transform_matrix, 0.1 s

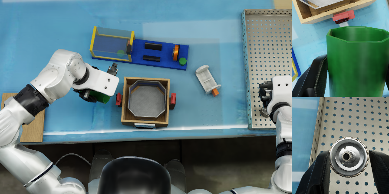R 359 -354 77, 72 5 -69, 16 -98 11, 39. L 276 130 162, -6 -26 -96, -97 24 0, 52. Camera 81 -17 955, 24 2 -97, 10 -99 0
right matrix: 0.671 0.163 0.724 0.359 0.189 -0.981 0.045 -0.354 0.717 0.107 -0.689 0.077; gripper: 0.039
left matrix: -0.235 -0.970 -0.064 0.276 -0.934 0.243 -0.261 0.130 0.269 -0.002 -0.963 0.162; gripper: 0.052

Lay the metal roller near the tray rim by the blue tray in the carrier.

right matrix: 0.617 0.300 0.727 0.362 0.382 -0.922 0.057 -0.340 0.688 0.243 -0.684 0.087; gripper: 0.000
left matrix: -0.235 -0.970 -0.064 0.276 -0.934 0.243 -0.261 0.130 0.269 -0.001 -0.963 0.162; gripper: 0.041
